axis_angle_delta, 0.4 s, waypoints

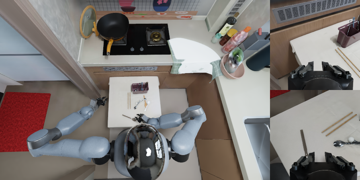R 270 4 83, 37 47 -80, 79 -62 0, 27. L 437 300 215, 62 -35 -71, -49 -87 0, 23. Camera 64 31 1416, 35 -2 -94, -3 -100 1

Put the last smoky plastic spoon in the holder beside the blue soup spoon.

right position: -2.6 2.2 -2.8; rotation: -0.45 0.25 0.86 19.5; gripper: 2.8
left position: 0.0 0.0 0.0; gripper: 2.4
